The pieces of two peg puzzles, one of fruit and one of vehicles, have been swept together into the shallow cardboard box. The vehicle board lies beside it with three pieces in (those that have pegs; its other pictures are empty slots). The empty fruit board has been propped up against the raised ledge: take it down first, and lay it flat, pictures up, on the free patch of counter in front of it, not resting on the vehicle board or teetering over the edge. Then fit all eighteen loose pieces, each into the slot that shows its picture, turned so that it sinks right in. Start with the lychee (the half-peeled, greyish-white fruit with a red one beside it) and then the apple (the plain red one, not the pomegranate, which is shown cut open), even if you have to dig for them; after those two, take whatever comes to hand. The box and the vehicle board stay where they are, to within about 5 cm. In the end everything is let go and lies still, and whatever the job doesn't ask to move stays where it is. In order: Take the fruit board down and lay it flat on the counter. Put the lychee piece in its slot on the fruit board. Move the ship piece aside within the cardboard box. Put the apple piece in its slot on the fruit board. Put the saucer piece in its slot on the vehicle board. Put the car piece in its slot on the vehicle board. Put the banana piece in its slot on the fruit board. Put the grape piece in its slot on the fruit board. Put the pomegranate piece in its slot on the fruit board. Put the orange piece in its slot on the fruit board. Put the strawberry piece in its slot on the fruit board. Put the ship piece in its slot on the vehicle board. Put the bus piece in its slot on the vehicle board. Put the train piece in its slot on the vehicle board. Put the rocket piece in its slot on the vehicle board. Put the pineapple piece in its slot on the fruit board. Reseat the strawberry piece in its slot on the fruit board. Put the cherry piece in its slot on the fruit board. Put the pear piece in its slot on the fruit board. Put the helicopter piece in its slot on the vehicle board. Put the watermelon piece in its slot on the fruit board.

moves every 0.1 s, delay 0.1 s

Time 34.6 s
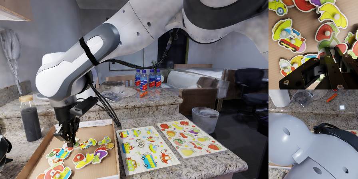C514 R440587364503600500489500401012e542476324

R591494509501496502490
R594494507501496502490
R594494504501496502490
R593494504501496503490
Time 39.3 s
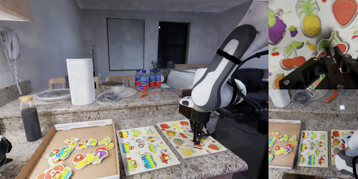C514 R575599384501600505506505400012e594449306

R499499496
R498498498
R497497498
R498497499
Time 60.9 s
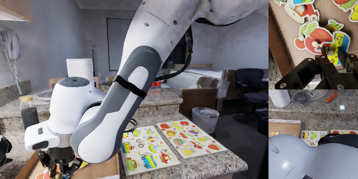C514 R437597338469594512594532492026e547468317

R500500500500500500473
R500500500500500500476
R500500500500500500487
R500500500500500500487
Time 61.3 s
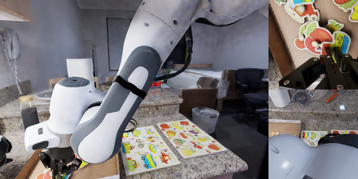C514 R436597338469594512594532492012e547468317

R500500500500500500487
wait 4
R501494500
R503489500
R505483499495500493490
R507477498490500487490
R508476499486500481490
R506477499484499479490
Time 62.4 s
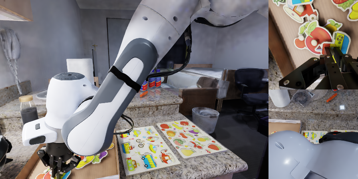C514 R437595338475597508596525488012e548468319

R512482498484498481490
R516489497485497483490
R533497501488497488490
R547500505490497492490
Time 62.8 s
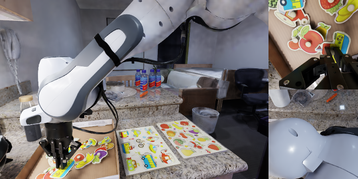C514 R441589341494600497599506485012e550468322

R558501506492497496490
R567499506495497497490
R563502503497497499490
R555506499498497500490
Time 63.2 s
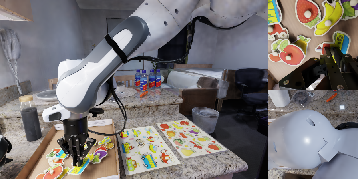C514 R454592346499600491599500485012e554467325

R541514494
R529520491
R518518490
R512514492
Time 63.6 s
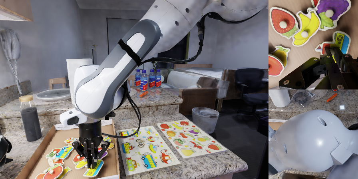C514 R463597347500600490599499486012e558464325

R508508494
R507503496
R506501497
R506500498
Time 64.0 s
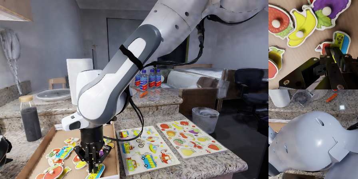C514 R464599346499599490599499486012e557465325

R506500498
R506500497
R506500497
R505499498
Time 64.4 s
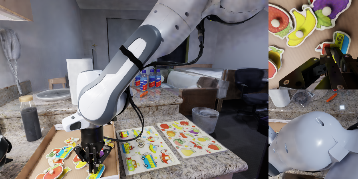C514 R465600346499599490599499487012e557465325

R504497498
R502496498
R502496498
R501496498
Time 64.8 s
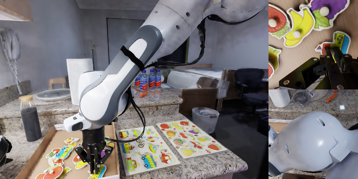C514 R466600346499599489599500488012e558464325

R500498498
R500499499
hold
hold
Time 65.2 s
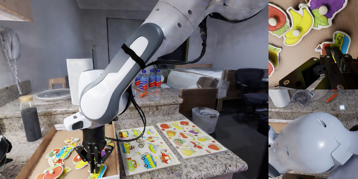C514 R466599345499599489599500488012e558464324

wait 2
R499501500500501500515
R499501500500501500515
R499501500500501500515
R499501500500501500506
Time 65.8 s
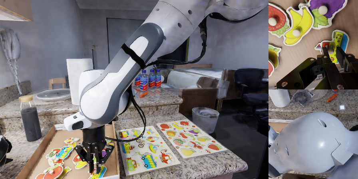C514 R466599345499599489599500488024e558464324

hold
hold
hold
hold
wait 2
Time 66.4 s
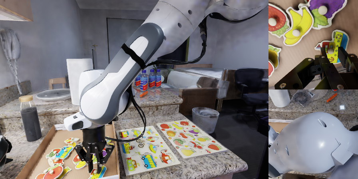C514 R466599345499599489599500488027e558464324

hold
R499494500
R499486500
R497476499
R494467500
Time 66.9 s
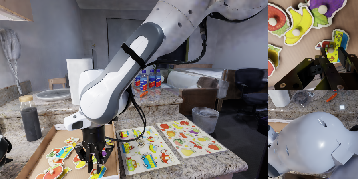C514 R466598345498599489599500487027e559463324

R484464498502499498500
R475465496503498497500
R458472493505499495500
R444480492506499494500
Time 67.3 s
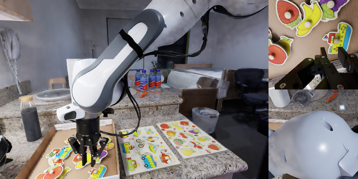C514 R460590344497600491599501487027e559462322

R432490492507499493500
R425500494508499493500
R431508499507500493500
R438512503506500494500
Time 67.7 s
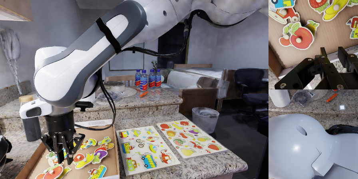C514 R443584338501600497599499488027e550468322

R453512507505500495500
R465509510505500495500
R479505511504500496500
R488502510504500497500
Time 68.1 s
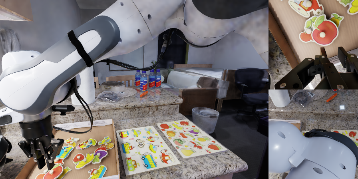C514 R430587337504600499599496488027e540478323

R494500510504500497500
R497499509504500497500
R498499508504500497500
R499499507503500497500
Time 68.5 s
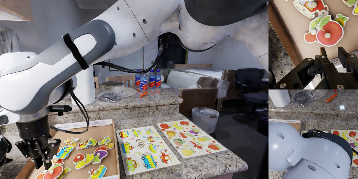C514 R428587338504600500599496487027e538480323

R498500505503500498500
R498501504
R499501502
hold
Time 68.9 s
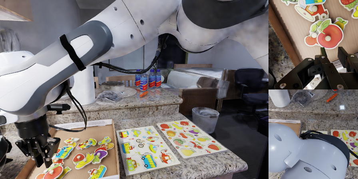C514 R427587339506600503599494487027e537481322

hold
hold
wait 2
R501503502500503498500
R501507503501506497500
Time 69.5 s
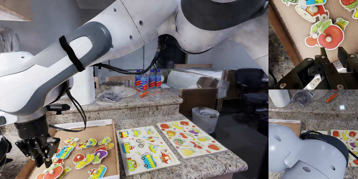C514 R427587339506600503599494487027e536482322

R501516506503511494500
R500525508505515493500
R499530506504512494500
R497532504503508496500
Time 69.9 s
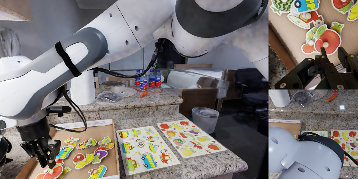C514 R429591341513599505596489476027e534485322

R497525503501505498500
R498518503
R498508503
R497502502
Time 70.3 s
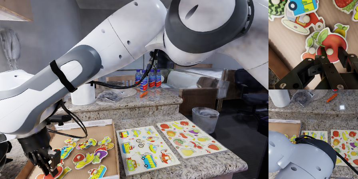C514 R429599342516598506595486470027e530490322

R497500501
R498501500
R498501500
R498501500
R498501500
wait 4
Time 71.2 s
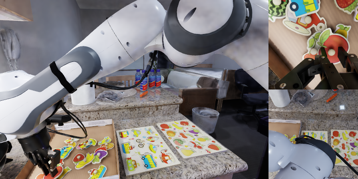C514 R429599342516599506594486470027e530490322

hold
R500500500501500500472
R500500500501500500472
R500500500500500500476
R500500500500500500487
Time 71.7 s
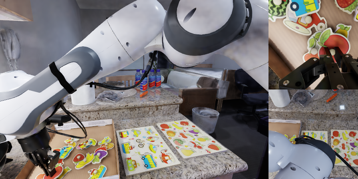C514 R429599342516599506594487470013e530490322

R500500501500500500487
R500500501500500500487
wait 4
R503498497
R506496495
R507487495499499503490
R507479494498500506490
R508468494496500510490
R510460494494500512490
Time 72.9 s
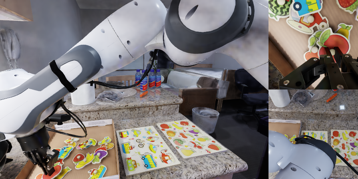C514 R427597342513599507595490470012e531489322

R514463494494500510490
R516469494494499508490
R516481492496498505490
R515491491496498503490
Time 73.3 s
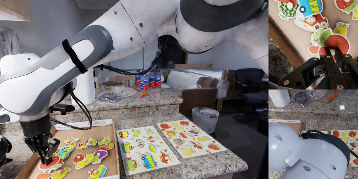C514 R427587343503600503595498469012e537481323

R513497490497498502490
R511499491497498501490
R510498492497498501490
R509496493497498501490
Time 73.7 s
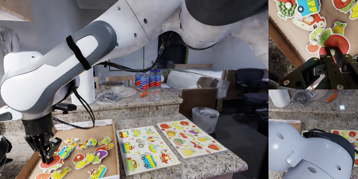C514 R428586342502600503595499469012e539479323

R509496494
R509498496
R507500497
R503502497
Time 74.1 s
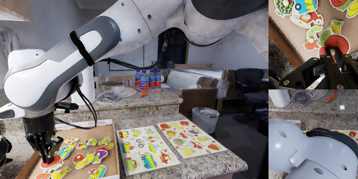C514 R430585341501600501595500470012e541477323

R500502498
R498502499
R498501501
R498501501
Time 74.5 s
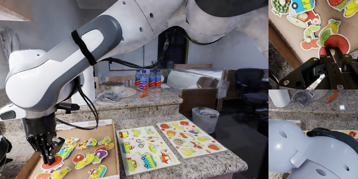C514 R431585341501600500596499471012e541476323

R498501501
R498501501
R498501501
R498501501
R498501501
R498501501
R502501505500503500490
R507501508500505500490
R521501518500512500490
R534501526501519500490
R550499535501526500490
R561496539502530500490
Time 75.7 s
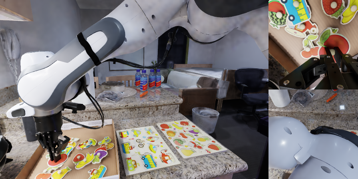C514 R434587346500600499592499460012e544475324

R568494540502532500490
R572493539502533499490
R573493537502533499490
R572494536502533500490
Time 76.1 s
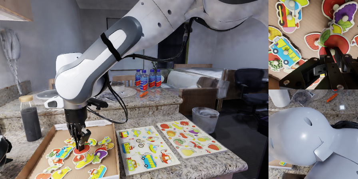C514 R451587361500600499575499434012e552468325

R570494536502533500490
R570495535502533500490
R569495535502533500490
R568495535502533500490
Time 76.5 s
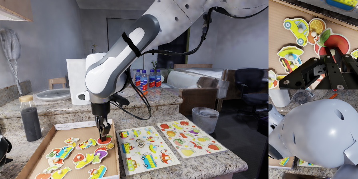C514 R470586375500600500550500414012e561462324

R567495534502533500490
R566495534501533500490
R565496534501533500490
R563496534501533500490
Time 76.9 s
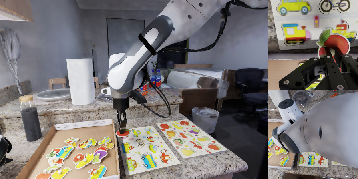C514 R489586388500600501520501402012e568459323

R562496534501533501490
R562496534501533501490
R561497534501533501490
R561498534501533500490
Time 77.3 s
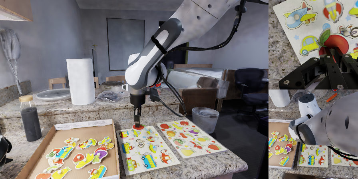C514 R507586401500600501487501401012e573457324

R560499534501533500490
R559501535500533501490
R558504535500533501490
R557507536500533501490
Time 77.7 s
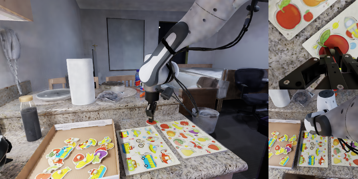C514 R526586414500600502456502410012e577457326

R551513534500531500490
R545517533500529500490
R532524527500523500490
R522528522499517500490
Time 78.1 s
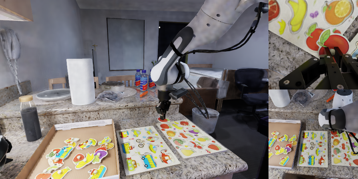C514 R544588424499600503431501428012e579458330

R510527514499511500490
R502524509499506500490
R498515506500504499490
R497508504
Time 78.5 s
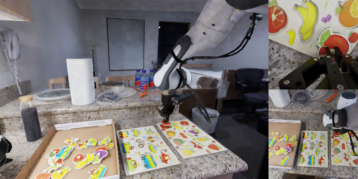C514 R548596428499600502424501435012e579461335

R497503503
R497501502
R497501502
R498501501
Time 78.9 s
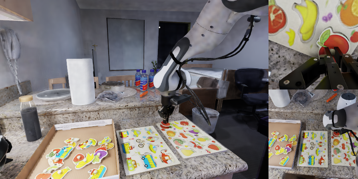C514 R548597429499600503423501436012e578462336

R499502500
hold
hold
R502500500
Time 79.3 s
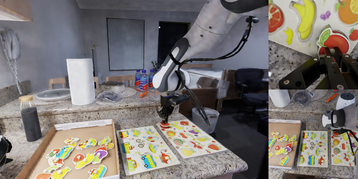C514 R547597429499600503422501437012e578462337

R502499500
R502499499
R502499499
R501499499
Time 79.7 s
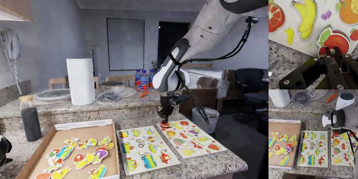C514 R547597429500600503423502437012e578462337

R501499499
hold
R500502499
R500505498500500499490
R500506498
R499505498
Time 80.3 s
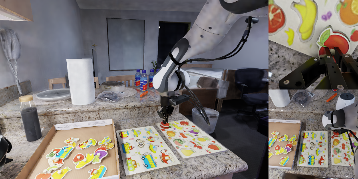C514 R548598429500600502423502437012e578462337

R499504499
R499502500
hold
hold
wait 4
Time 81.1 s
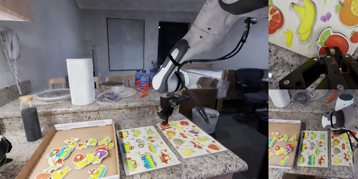C514 R547599429501600502423502437012e577463337

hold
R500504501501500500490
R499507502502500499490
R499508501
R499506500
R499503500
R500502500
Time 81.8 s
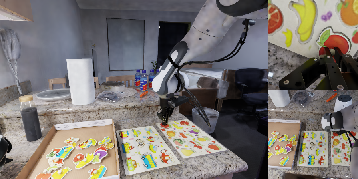C514 R547600429502600503423504437012e576463338

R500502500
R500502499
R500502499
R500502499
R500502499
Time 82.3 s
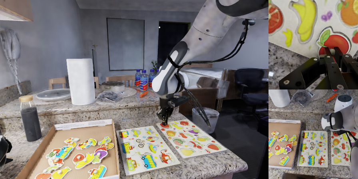C514 R547600429502600504423504437012e576463338

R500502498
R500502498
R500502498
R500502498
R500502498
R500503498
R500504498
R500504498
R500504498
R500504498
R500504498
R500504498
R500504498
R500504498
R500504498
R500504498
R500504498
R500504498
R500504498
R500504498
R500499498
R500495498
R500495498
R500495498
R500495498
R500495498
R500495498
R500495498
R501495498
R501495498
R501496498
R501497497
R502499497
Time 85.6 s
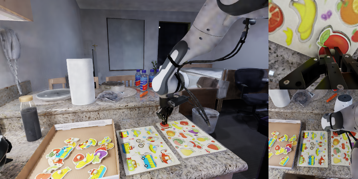C514 R547599430502600505423504437012e576463338

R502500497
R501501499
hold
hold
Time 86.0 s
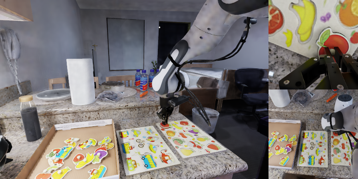C514 R547599429502600504423504437012e577463337

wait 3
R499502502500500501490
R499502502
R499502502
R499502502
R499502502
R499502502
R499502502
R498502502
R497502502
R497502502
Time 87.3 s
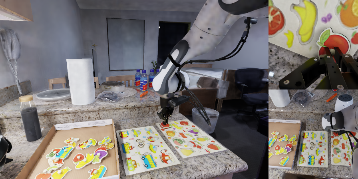C514 R548599429502600504422504437012e577463337

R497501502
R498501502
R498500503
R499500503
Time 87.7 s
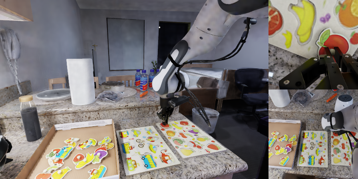C514 R547599428502600503422503437012e577463337

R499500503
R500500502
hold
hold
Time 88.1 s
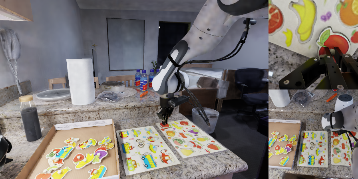C514 R547599429501600504423503437012e577463338

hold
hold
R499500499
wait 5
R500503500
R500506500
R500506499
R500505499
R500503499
